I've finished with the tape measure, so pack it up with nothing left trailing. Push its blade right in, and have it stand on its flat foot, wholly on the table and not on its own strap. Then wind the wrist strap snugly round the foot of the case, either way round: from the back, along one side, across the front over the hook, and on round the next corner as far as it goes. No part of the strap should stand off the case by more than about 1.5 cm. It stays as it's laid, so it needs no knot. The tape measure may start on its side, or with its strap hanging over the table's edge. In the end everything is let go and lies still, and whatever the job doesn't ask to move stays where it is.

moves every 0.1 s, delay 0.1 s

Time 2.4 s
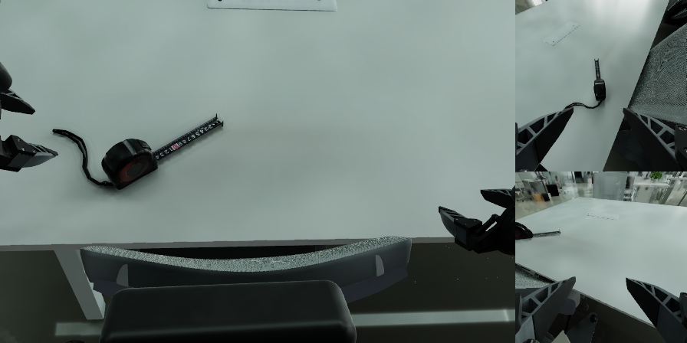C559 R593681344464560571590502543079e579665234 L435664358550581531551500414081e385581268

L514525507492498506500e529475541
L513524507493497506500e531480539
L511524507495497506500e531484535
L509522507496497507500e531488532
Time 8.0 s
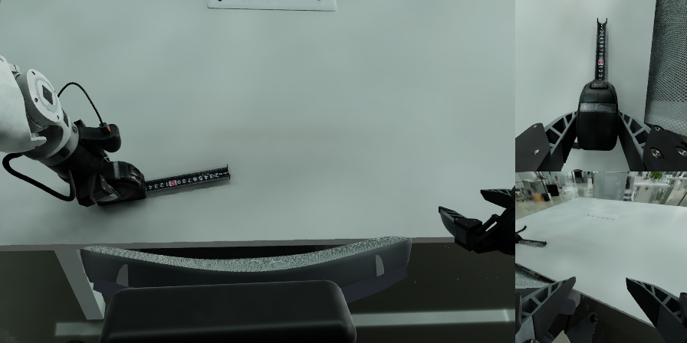C559 R593681344464560571590502543079e579665234 L452706361536593509524500403042e426580311

L498499495500505500490
L498499495500505500490
L498499495500505500490
L498499496500504500490
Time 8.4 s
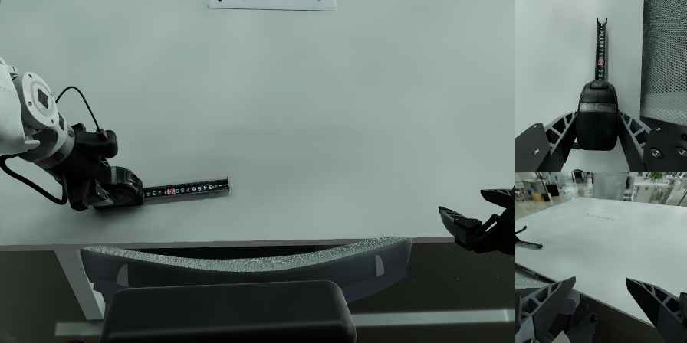C559 R593681344464560571590502543079e579665234 L451706359537593506516500401042e426580310

L498500496500504500490
L498500496500504500490
L498500495499504500490
L499499495499504500490
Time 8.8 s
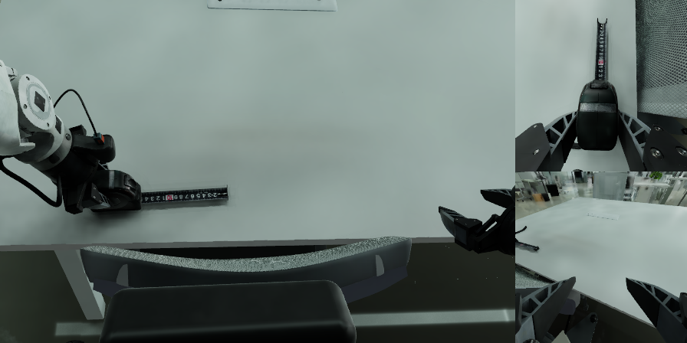C559 R593681344464560571590502543079e579665234 L451706357537593504510500401042e426580310

L498500497500504500490
L498500497500504500490
L498501497500504500490
L498501496500504500490
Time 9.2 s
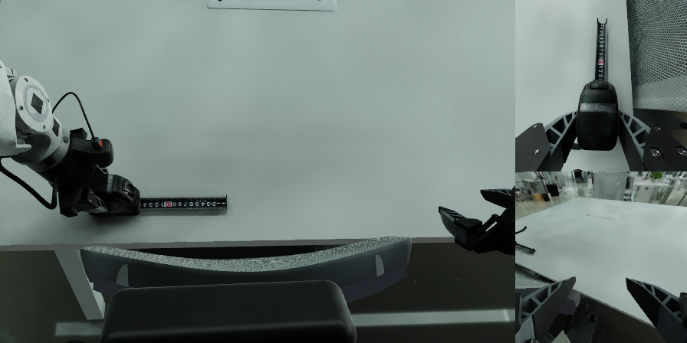C559 R593681344464560571590502543079e579665234 L450706355538593502504500400042e426580310

L498501496500503501490
L499501498
hold
hold
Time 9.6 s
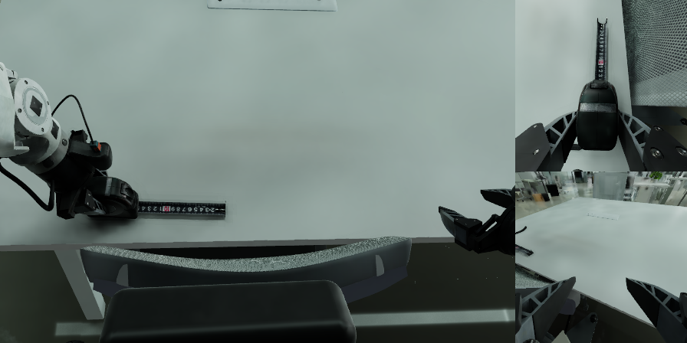C559 R593681344464560571590502543079e579665234 L450707354537593501501500400042e426580310

hold
L500500499500500500518
L500500499500500500518
L499500499500500500515
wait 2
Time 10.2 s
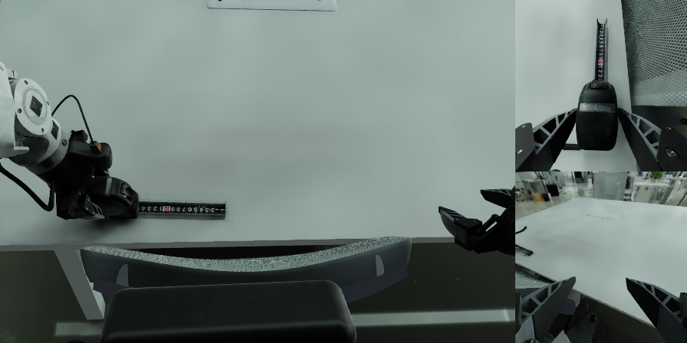C559 R593681344464560571590502543079e579665234 L450707354537593501501500400059e426579310

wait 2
L501476500
L502453500
L511444505500500508490
L518447503500500516490
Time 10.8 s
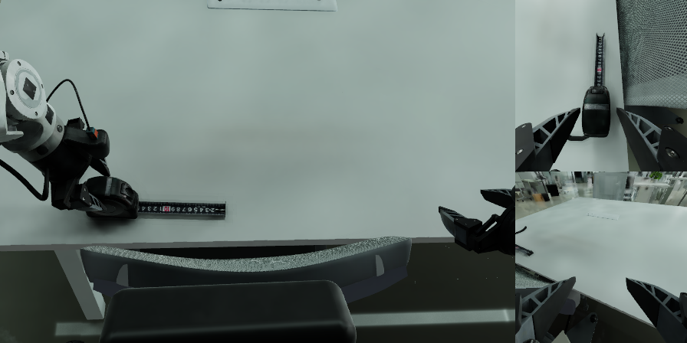C559 R593681344464560571590502543079e579665234 L450695354535594500502499400057e428571307

L535453503500502518460
L542461503500501519460
L529479502500502510474
L511493501500502502493
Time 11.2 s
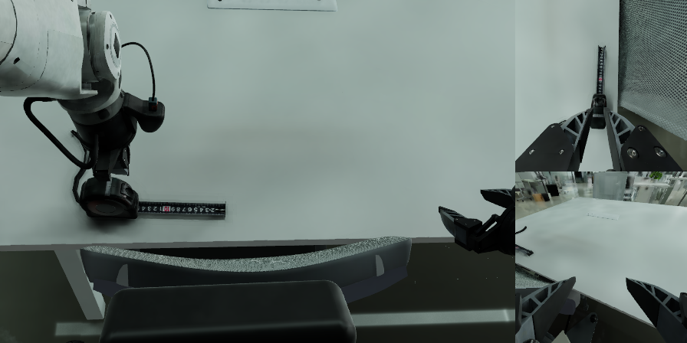C559 R593681344464560571590502543079e579665234 L462679354511599500502500400014e444557302

hold
hold
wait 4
L503505503500500501500e503504503
L513517510501501505500e512515513
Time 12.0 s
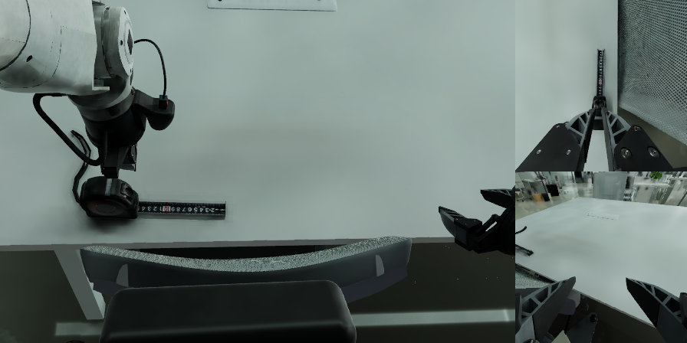C559 R593681344464560571590502543079e579665234 L464678355509600500501500400010e447557302

L529532517501502509500e523531523
L549545516500503509500e533545529
L566553509500502508500e538555527
L576554497499501506500e539559521
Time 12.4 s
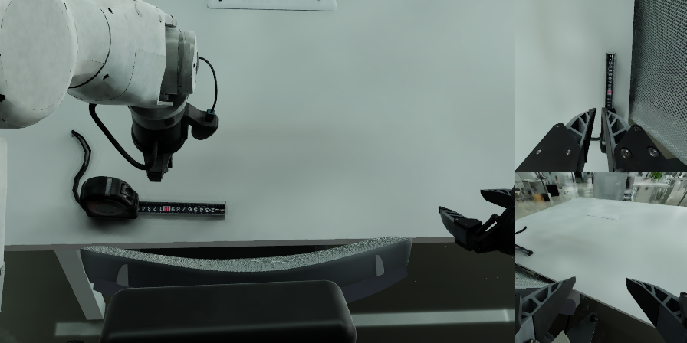C559 R593681344464560571590502543079e579665234 L477691361496600502500502400010e457569309

L577549486498501502500e536556513
L565538482498500500500e529545506
L541523485e518529502
L518510493e507512500
